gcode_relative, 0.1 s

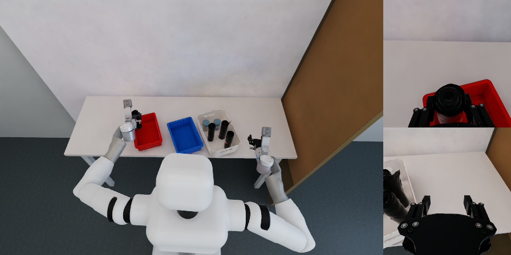R 481 -356 205, 88 -7 -47, -7 -100 0, 57. L 624 368 187, 85 14 -51, 16 -99 0, 40. Camera -167 -27 1236, 56 3 -83, 5 -100 0

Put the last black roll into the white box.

T1 G91 G1 X0.0 Y0.0 Z0.0 A0.0 B0.0 C0.0 S57.6
T2 G91 G1 X-6.5 Y-23.1 Z12.5 A0.0 B0.3 C-2.0 S27.7
